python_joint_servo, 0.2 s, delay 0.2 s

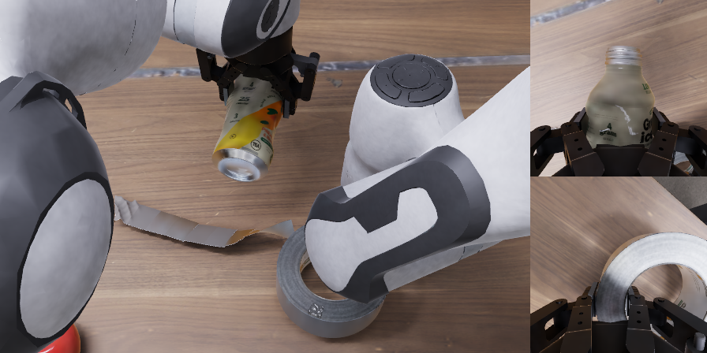R joints 2 14 13 -146 -8 159 122, 432 -118 53, 0 1 -100, -58 82 1, 27. L joints -15 26 -8 -106 5 132 -55, 593 6 148, 0 0 -100, -28 -96 0, 64. Camera 25 17 886, 53 -2 -85, -3 -100 0
right.servo_j([0.038, 0.240, 0.227, -2.551, -0.138, 2.779, 2.133])
right.gripper.move(0.027)
left.servo_j([-0.258, 0.457, -0.148, -1.850, 0.091, 2.302, -0.956])
left.gripper.move(0.064)

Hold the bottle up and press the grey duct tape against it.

right.servo_j([0.053, 0.227, 0.201, -2.542, -0.115, 2.760, 2.255])
right.gripper.move(0.000)
left.servo_j([-0.264, 0.327, -0.121, -2.020, 0.055, 2.343, -1.120])
left.gripper.move(0.024)
